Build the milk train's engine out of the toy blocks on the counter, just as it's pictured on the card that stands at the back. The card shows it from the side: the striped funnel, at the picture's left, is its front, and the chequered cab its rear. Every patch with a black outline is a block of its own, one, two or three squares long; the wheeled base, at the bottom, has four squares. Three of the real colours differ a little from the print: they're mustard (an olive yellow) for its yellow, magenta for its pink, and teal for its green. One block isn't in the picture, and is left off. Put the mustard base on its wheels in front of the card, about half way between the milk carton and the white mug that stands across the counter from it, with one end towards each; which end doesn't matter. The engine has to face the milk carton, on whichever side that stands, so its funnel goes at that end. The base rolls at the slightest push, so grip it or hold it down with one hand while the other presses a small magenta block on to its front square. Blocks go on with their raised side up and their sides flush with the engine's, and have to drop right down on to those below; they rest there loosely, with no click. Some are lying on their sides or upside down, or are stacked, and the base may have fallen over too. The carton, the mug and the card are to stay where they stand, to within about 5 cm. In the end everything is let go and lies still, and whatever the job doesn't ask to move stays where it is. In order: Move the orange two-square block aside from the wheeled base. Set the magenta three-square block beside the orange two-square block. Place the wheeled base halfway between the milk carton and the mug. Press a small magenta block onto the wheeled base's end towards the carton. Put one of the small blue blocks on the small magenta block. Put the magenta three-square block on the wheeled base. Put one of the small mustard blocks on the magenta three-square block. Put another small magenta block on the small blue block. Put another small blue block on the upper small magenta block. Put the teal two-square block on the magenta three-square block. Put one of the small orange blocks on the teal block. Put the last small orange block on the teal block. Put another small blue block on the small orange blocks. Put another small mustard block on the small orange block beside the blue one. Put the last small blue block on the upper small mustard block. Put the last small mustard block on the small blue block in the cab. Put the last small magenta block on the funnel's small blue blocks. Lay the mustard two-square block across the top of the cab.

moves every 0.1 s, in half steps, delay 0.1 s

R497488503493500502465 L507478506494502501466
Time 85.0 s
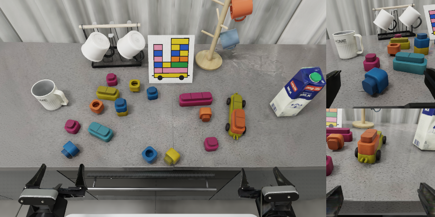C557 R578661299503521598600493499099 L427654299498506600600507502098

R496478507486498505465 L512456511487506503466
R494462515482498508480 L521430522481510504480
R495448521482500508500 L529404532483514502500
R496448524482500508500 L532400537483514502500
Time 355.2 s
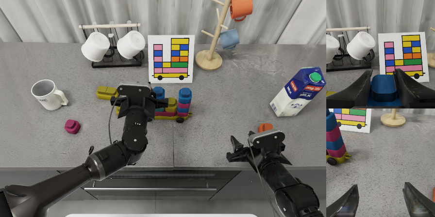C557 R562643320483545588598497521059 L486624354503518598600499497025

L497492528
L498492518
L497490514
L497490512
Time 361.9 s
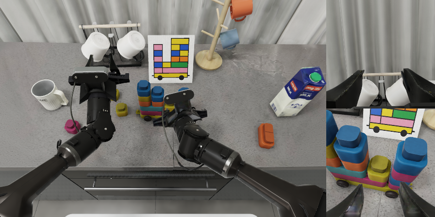C557 R508643343488559580598494519047 L453604364490478597599503511045

R486466513520512495500 L432442481531500508500
R478462515522512495500 L422444475534504512500
R480460514522512495500 L426448474533504510500
R474458512523512497500 L434462467526510511500
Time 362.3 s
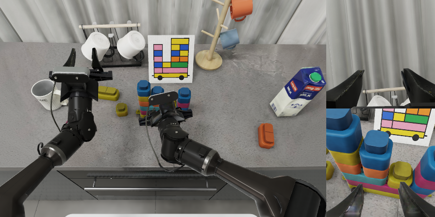C557 R497645344487556582598495518047 L442599363495466594599510509045

R469456511527512498500 L435474462521516513500
R487452511525514498500 L447476464518514509500
R491448510527514498500 L445490464510512500500
R488444507527514500500 L440502461505512495500
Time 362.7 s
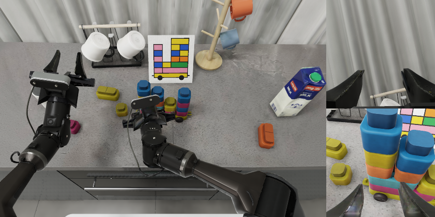C557 R486648345485551585598496519047 L435601360508464593598519499045

R496440509527514500500 L439506463504510493500
R496438509527516500500 L445518462496510491500
R494436507529516501500 L452526460492512492500
R500434508528516503500 L460524461492510492500
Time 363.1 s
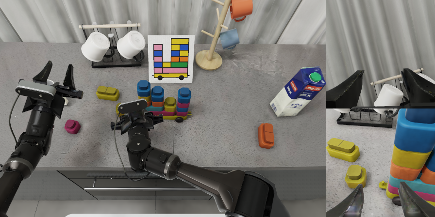C557 R476651345485547587598498519047 L427610355515474596597522491045

R501430513528516503500 L461530464488508489500
R500424516530516505500 L463534464485506486500
R505420520528516503500 L465530467485504484500
R509420521528516505500 L465534465484502482500
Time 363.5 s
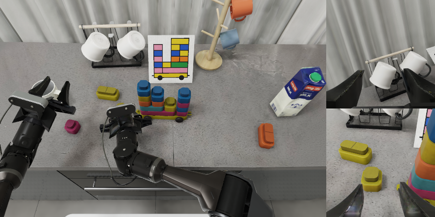C557 R467653345483543589598500519047 L423621349520490597596521482045

R511418521528518505500 L465538465482500481500
R516416520528518505500 L467534467484498480500
R521420522526518502500 L469536468484498480500
R529424524524516502500 L471538468483496477500
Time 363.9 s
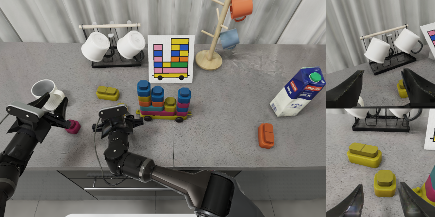C557 R461656347482539590598501519047 L419633343522507597596517477045

R535422525522516501500 L472536471483494477500
R537426525520516501500 L475538469481494477500
R537424527520516503500 L478538472483492477500
R538424528520516503500 L479534474485492478500
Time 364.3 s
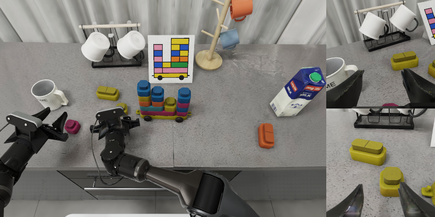C557 R458661348483540590598501519047 L417644336523524594596510474045

R541418526520516503500 L483518486493490480500
R542418523520516503500 L486510497496490481500
R542416523520516503500 L488506505500490482500
R542414521518516502500 L487506509502490484500
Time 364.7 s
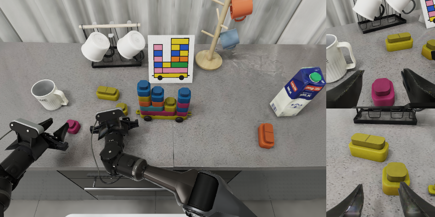C557 R457665349483541590598501518047 L417651332525533591596507471045

R542412521518514500500 L485506513502488484500
R544408521518514500500 L482506514502488484500
R545408519518516502500 L480506516502488484500
R545410519518516500500 L482506516502488484500
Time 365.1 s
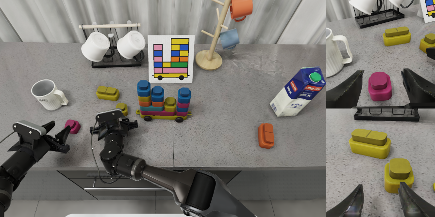C557 R456667350483541589598501519047 L418653331526536590595506470045

R545410519518516500500 L484506517502486484500
R545410519518516500500 L484506517502486484500
R547404518518516500500 L484500517504486484500
R547400518520516503500 L484494517506486483500
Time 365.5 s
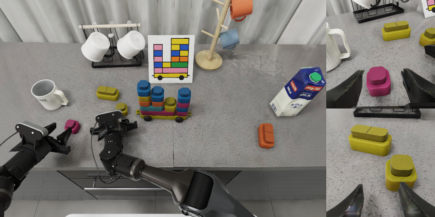C557 R456669350483542589598500519047 L418656331526539589595505470045

R547396518520516503500 L484490517508488483500
R547396518520516503500 L484488517508488483500
R547396518520516501500 L483486519508486483500
R547396518520516503500 L484486517508486483500
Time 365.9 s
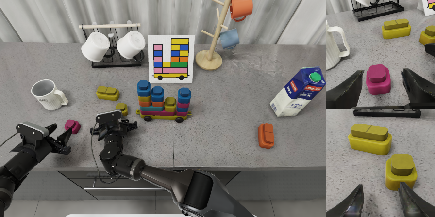C557 R456669350483542589598500518047 L418657331526539588595505470045

R545402517518514502500 L484484517508488485500
R540418514516512502500 L486484513507490487500
R529450507510510500500 L489484512509492490500
R518482502504506499500 L492484508508494494500
